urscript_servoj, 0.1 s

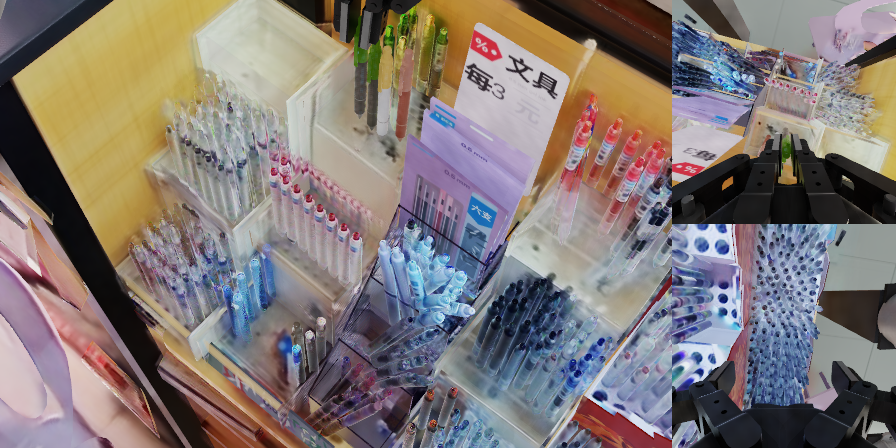R joints 0 -40 -1 -154 0 112 46, 324 -236 294, -3 2 -100, -100 3 4, 85. L joints -19 -6 14 -102 0 88 123, 490 182 435, -14 -1 -99, -10 99 0, 8. Camera 115 -21 914, 41 25 -88, 50 -86 -1
servoj([-0.0050, -0.6988, -0.0199, -2.6872, 0.0009, 1.9556, 0.7985]) # right
rq_move(0) # right
servoj([-0.3346, -0.1061, 0.2402, -1.7866, -0.0055, 1.5436, 2.1528]) # left
rq_move(230) # left

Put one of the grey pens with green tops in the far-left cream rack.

servoj([-0.3325, -0.1144, 0.2372, -1.7963, -0.0019, 1.5483, 2.1495]) # left
rq_move(255) # left
